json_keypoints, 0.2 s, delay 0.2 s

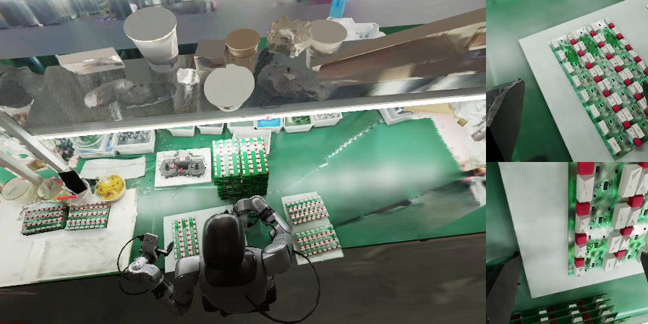R 271 -9 23, 17 29 -94, -12 96 27, 80. L 160 283 106, 75 -31 -59, -36 -93 3, 80. Camera -151 -37 1191, 51 -3 -86, -9 -100 -2
{"right": {"points": [250.5, -44.0, 136.5, 277.4, -57.0, 10.0, 265.2, 38.3, 36.9]}, "left": {"points": [70.1, 319.7, 177.2, 141.7, 236.2, 107.9, 177.6, 329.3, 104.8]}}

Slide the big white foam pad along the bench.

{"right": {"points": [238.4, -17.4, 134.3, 263.6, -28.0, 7.3, 250.6, 66.7, 36.0]}, "left": {"points": [70.1, 319.7, 177.2, 141.7, 236.2, 108.0, 177.6, 329.3, 104.9]}}
